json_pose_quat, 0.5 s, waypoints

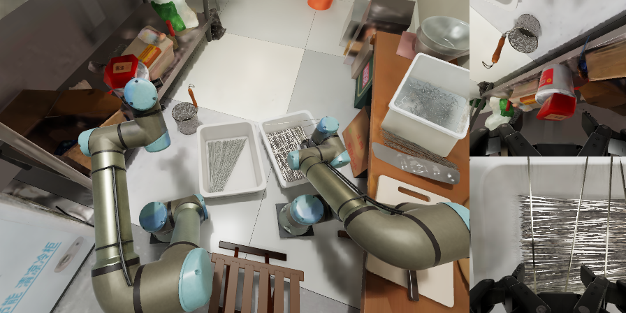R 278 -395 115, 0 0 -100, 98 20 0, 86. L 411 309 513, 70 35 -63, -50 87 -7, 88. Camera -189 -9 1101, 46 -2 -89, -5 -100 0
{"right": {"position": [0.278, -0.395, 0.115], "rotation": [0.000, -0.634, -0.774, -0.003], "gripper": 0.086}, "left": {"position": [0.411, 0.309, 0.513], "rotation": [0.423, -0.247, 0.868, 0.079], "gripper": 0.088}}

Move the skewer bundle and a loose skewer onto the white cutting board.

{"right": {"position": [0.278, -0.395, 0.119], "rotation": [0.001, -0.634, -0.774, -0.002], "gripper": 0.004}}
